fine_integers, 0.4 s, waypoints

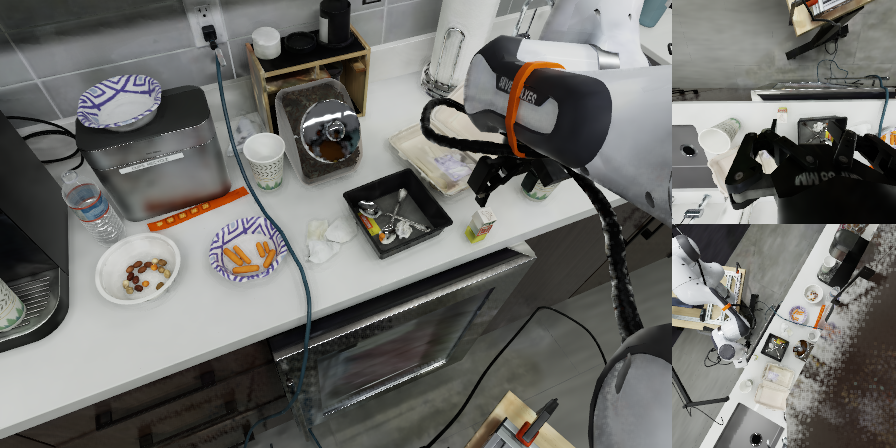R 306 -418 200, -1 0 -100, 39 92 0, 88. Camera 166 107 758, 42 -41 -81, -69 -72 0
30626,-41771,19980,-6213,-30696,-32,8815

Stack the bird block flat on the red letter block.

30801,-42100,19859,-6225,-30693,25,8820
